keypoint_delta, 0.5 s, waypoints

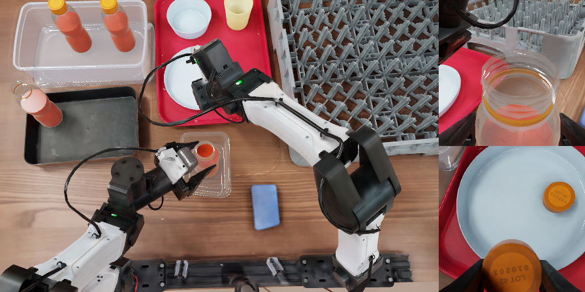R -27 786 390, -30 84 45, 90 8 44, 38. L -36 763 217, 79 26 56, 57 2 -82, 60. Camera 890, 0 95 30, 100 0 0

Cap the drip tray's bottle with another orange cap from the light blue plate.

R561448470442469414382474460 L496518493488516511497524490
